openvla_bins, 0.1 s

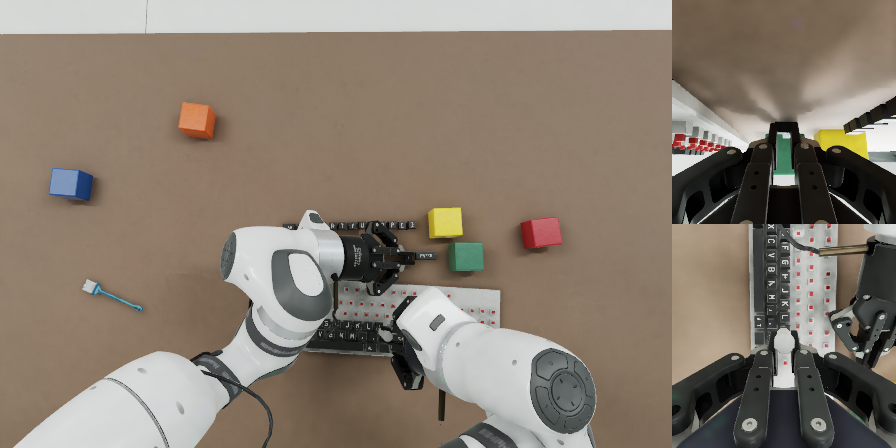R 85 175 729, -34 8 94, 6 -99 11, 15. L 129 63 848, 82 5 56, -1 -99 11, 14. Camera 867, 0 -11 -99

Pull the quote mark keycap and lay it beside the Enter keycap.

128 128 128 128 128 128 0 128 128 128 128 128 128 0
